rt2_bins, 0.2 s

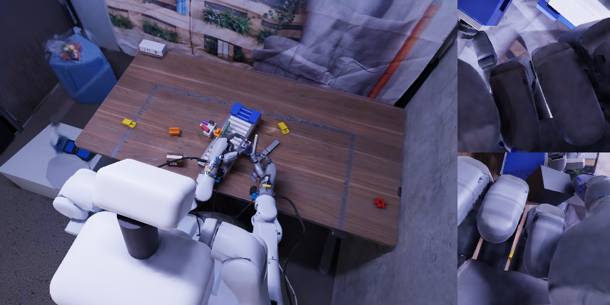R 464 -117 145, 53 85 1, -58 36 73, 13, tips -45 -153 236, -44 -174 237, -19 -136 143, 4 -133 146, 21 -137 140. L 519 -66 125, 58 -76 -30, 81 57 13, 13, tips -77 154 213, -77 177 215, -35 142 113, -14 142 110, 7 145 107. Camera -170 -242 1221, 48 18 -86, 34 -94 0

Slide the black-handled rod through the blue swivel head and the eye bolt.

0 131 124 131 103 120 140 255 128 128 128 128 128 128 128 128 128 128 128 128 128 128 128 128 128 128 128 128 128 255 128 128 128 128 128 128 128 128 128 128 128 128 128 128 128
